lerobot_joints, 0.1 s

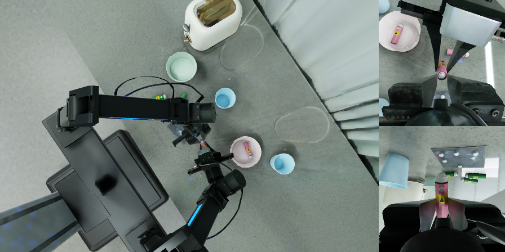R joints 3 106 43 7 -55 -61, 342 -94 124, 26 83 -49, -97 22 -13, 17. L joints -34 119 89 -40 25 -128, 344 -68 153, -1 -51 -86, -100 0 1, 16. Camera 304 -56 1131, 4 5 -100, 82 -58 0
{"right_j1.pos": 2.7, "right_j2.pos": 106.4, "right_j3.pos": 43.5, "right_j4.pos": 6.8, "right_j5.pos": -54.9, "right_j6.pos": -61.5, "right_grip.pos": 21, "left_j1.pos": -34.1, "left_j2.pos": 119.0, "left_j3.pos": 88.8, "left_j4.pos": -40.1, "left_j5.pos": 24.5, "left_j6.pos": -128.1, "left_grip.pos": 19}

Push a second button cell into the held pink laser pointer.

{"right_j1.pos": 2.5, "right_j2.pos": 106.5, "right_j3.pos": 43.5, "right_j4.pos": 6.6, "right_j5.pos": -54.4, "right_j6.pos": -61.6, "right_grip.pos": 0, "left_j1.pos": -31.6, "left_j2.pos": 116.3, "left_j3.pos": 82.9, "left_j4.pos": -33.6, "left_j5.pos": 30.7, "left_j6.pos": -127.4, "left_grip.pos": 29}
